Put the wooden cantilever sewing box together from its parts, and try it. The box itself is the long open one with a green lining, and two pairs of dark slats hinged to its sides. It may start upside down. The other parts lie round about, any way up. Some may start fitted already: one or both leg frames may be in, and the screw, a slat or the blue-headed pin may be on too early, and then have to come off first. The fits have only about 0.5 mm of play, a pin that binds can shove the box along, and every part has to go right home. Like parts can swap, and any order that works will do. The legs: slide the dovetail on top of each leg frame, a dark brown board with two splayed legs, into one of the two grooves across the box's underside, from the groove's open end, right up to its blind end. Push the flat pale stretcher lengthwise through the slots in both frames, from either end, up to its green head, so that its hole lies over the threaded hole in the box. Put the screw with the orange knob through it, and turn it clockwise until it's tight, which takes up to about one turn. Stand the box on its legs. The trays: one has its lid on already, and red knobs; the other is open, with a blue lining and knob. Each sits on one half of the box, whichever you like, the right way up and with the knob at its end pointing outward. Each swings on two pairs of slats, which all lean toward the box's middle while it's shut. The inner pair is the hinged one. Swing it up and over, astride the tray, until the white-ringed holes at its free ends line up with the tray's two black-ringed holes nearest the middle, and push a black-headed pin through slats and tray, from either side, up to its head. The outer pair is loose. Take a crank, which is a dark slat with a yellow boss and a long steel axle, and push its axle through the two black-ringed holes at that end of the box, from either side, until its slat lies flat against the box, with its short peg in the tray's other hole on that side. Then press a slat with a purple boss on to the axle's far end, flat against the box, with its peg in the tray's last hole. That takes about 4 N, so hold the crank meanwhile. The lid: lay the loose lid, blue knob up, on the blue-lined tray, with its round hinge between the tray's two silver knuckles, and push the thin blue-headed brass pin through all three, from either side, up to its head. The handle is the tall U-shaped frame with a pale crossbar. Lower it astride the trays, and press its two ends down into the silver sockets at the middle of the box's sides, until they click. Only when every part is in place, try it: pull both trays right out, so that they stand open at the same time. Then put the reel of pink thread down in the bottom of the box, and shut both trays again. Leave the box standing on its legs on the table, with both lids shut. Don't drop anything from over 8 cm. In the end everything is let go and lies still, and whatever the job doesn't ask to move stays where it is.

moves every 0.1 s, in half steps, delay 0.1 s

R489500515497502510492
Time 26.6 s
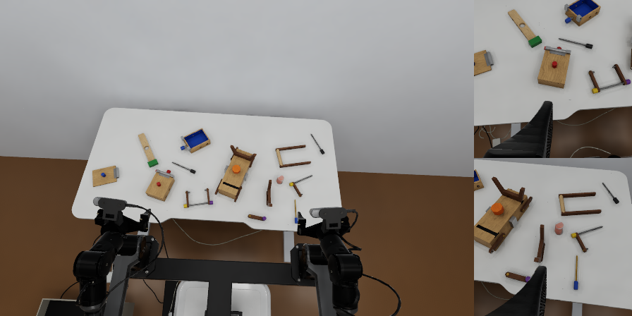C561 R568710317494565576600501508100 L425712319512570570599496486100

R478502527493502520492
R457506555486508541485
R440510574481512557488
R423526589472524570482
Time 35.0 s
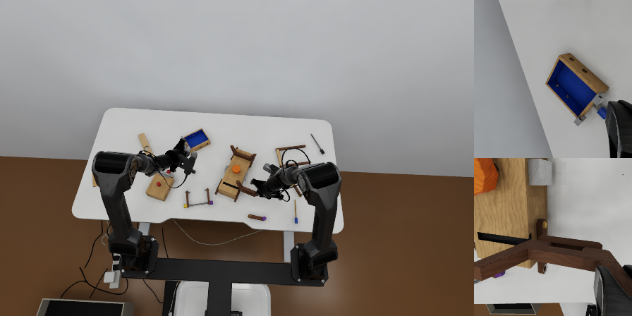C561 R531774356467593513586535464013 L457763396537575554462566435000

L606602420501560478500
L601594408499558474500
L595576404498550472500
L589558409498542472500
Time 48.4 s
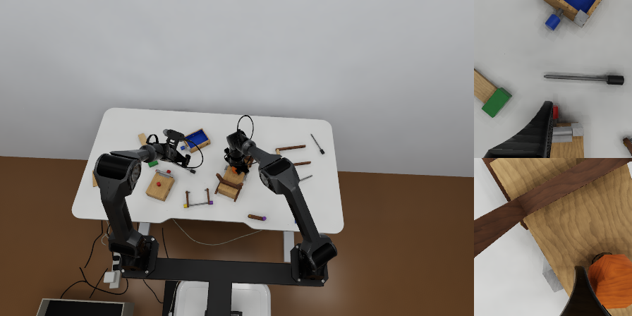C561 R507779387500600500564500423040 L443764391513594530592500461100

R500500500500500500465
R500500500500500500465
R500500500500500500465
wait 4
R500498500500460500490
R500498500500420500490
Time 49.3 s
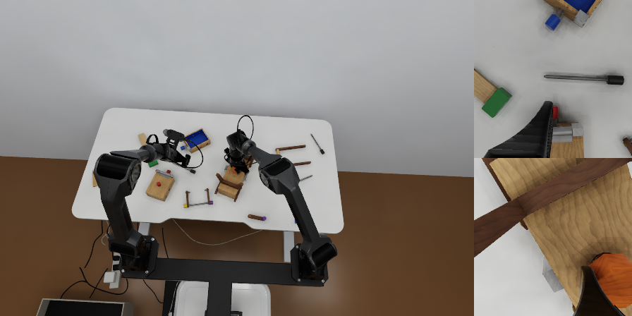C561 R507779387500600500566500425035 L443764391513594530592500461100

R500496502500388498490
R498496502502376498490
R498496502502372498490
R498498502502372498490
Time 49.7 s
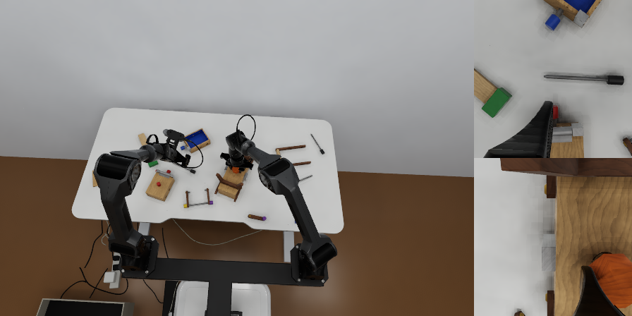C561 R507779386500600499595500470035 L443764391513594530592500461100

R500498502502372498490
R500498502502370498490
R498498502502368498490
R498498502504368498490
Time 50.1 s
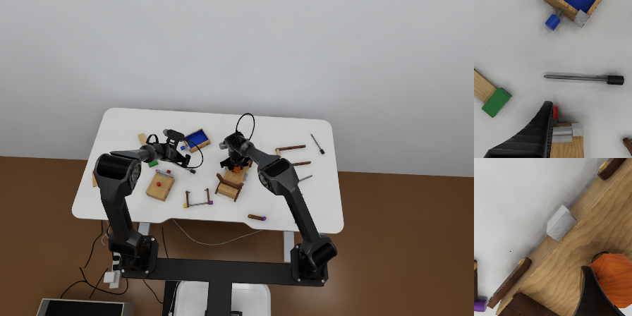C561 R508778387500600499593500537035 L443764391513594530592500461100

R498498502504368498490
R498500502504370498490
R496500502502370498490
R496500502502370498490
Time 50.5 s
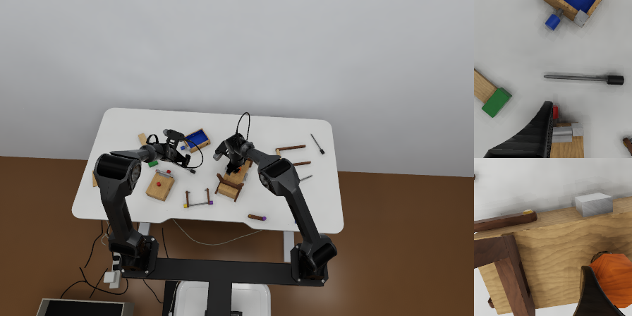C561 R508778387501600499547500588035 L443764391513594530592500461100

R498500500502368498490
R500498500502370498490
R498498500502372498490
R498498498502374500490
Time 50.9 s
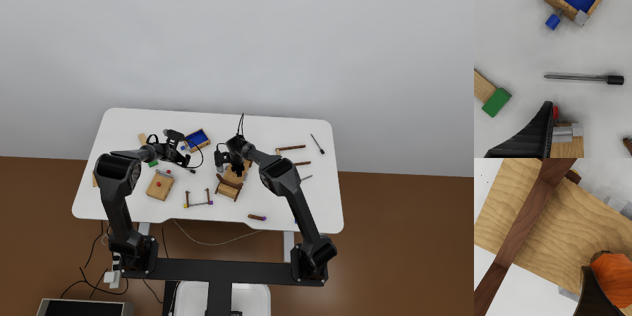C561 R508778387501600500477500597035 L443764391513594530592500461100

R498498498500414500490
R498500498500452500490
R498500498500484500490
hold
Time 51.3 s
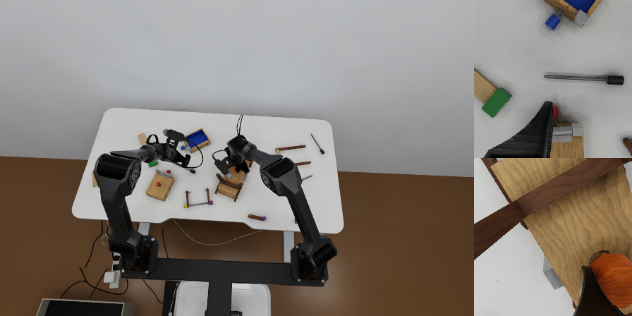C561 R508778387501600501437500577035 L443764391513594530592500461100

hold
R498500498498498502525
R498500498498500502525
R498500498500500502521
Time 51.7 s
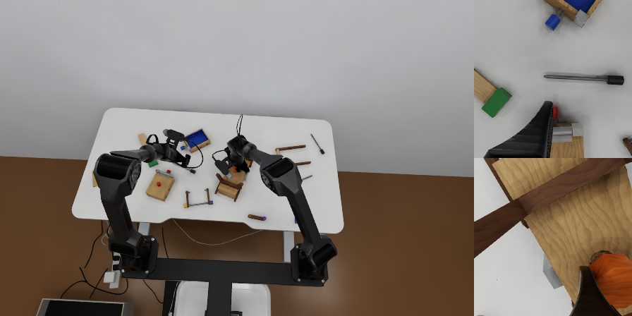C561 R508778387501600501435500576047 L443764391513594530592500461100

hold
hold
R498496504
R498494504
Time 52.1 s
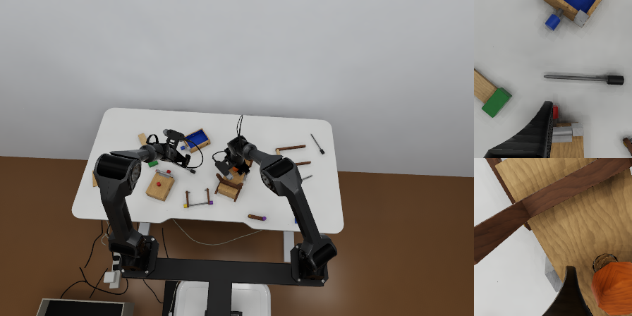C561 R508778387501600500435500576059 L443764391513594530592500461100

R498494504500528502500
R498496504498554502500
R500496504498592504500
R500496502498618506500
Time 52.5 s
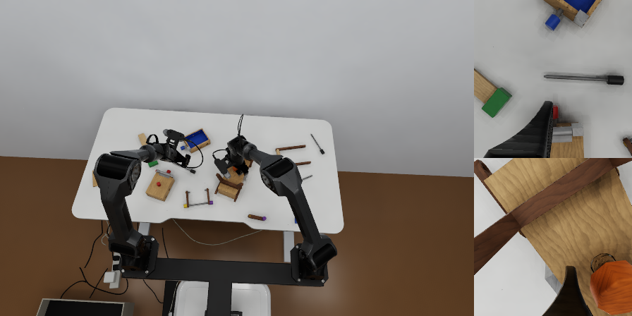C561 R507778387500600501449499586059 L443764391513594530592500461100

R502500498496632504500
R502502496494638504500
R500502496494638504500
R500502496494638504500
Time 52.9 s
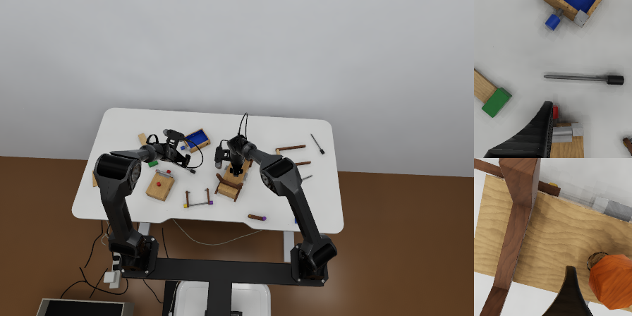C561 R507777388497600502527499596059 L443764391513594530592500461100

R500502496494638502500
R502502496494638502500
R502502496494638502500
R502502496494638502500
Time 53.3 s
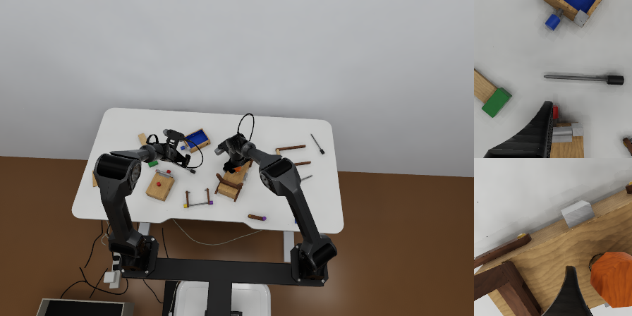C561 R507777387497600502586501551059 L443764391513594530592500461100

R500502496494638502500
R502502496492638500500
R502504498492638500500
R504504498492638500500
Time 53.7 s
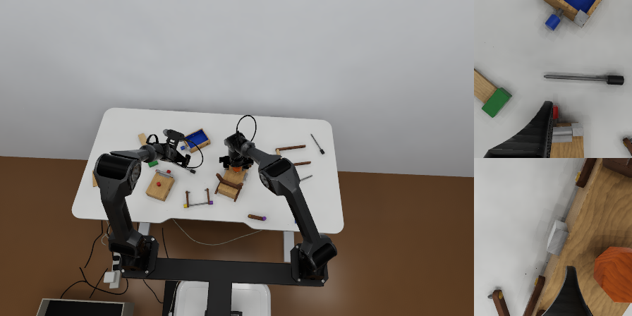C561 R506778387498600503599503486059 L443764391513594530592500461100

R506504498492620498500
R506502496492604498500
R504502496494564498500
R504502496496532498500
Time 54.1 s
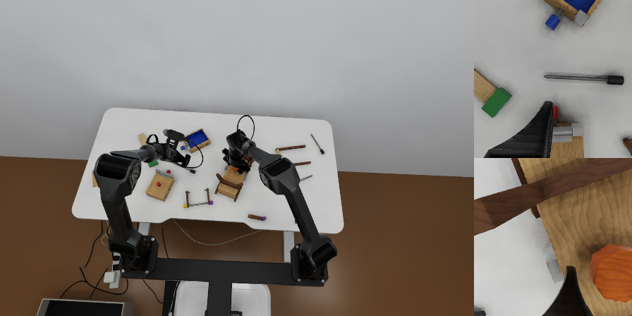C561 R506778387499600501571502429059 L443764391513594530592500461100

R504502498498510498500
R504502498
R504502498
R504502498
R504502498
